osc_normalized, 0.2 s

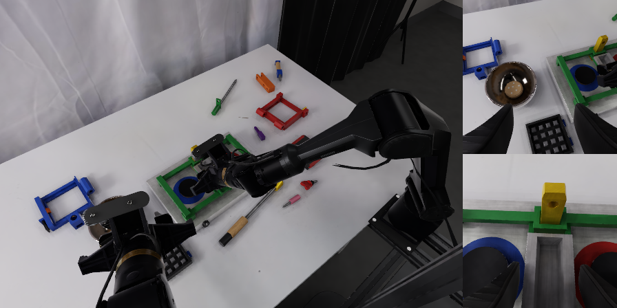R 379 9 56, 69 3 -72, 3 -100 0, 55. L 261 224 228, 74 -19 -64, -27 -96 -2, 55. Camera 0 227 697, 49 -37 -79, -60 -80 0

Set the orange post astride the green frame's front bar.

[0.000, 0.008, 0.007, 0.000, 0.000, 0.000, -0.22, 0.000, 0.000, 0.000, 0.000, 0.000, 0.000, -0.07]
